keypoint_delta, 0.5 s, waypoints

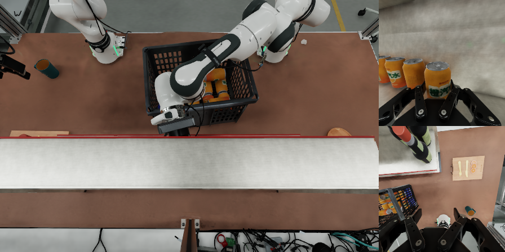R -554 509 343, 4 99 12, -100 3 7, 89. L -12 671 70, 25 18 -95, -97 -1 -26, 67. Camera 1019, -1 95 32, 100 1 0

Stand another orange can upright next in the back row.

L506487480534496510456494487
